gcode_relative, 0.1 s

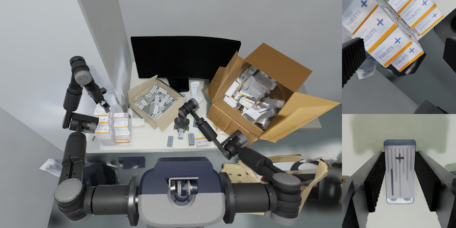R 482 -43 21, 13 -2 -99, -14 -99 1, 31. L 467 385 364, 1 0 -100, -68 -74 -1, 75. Camera -93 34 1283, 49 -1 -87, -2 -100 0

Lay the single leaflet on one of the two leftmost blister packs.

T1 G91 G1 X0.4 Y-0.2 Z0.8 A0.0 B0.0 C0.0 S43.5
T2 G91 G1 X-1.4 Y-9.1 Z-4.9 A-0.3 B0.4 C0.4 S74.8
